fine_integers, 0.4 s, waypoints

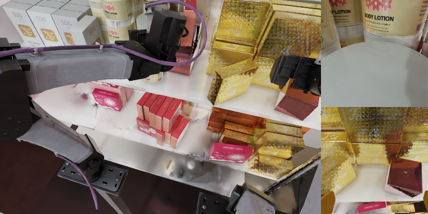R 275 -269 204, 85 -2 -53, -2 -100 1, 93. L 370 132 188, 88 45 -16, 46 -89 1, 90. Camera -140 -46 498, 59 18 -78, 29 -96 0
27476,-26947,20370,27320,-182,15133,9300,37010,13196,18804,-21241,-5183,-18147,8978

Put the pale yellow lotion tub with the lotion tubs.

27472,-26947,20375,27308,-176,15150,9300,36424,12920,19068,-21467,-4899,-17977,9300
